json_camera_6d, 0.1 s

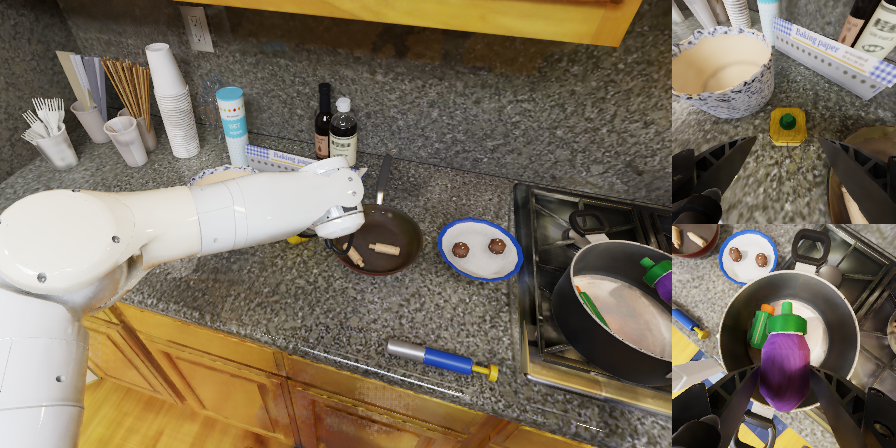R 517 107 565, -12 48 87, 94 -22 25, 50. L -77 4 825, -22 13 97, 93 -27 25, 77. Camera 668, 0 -69 -72
{"right": {"position": [0.517, 0.107, 0.565], "rotation": [-0.307, -0.848, 0.433, 0.945, -0.216, 0.248], "gripper": 0.050}, "left": {"position": [-0.077, 0.004, 0.825], "rotation": [-0.296, -0.954, 0.057, 0.929, -0.273, 0.251], "gripper": 0.077}}

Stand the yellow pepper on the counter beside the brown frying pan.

{"right": {"position": [0.518, 0.127, 0.584], "rotation": [-0.305, -0.845, 0.439, 0.945, -0.211, 0.250], "gripper": 0.008}, "left": {"position": [-0.081, 0.009, 0.845], "rotation": [-0.302, -0.951, 0.057, 0.922, -0.277, 0.270], "gripper": 0.078}}
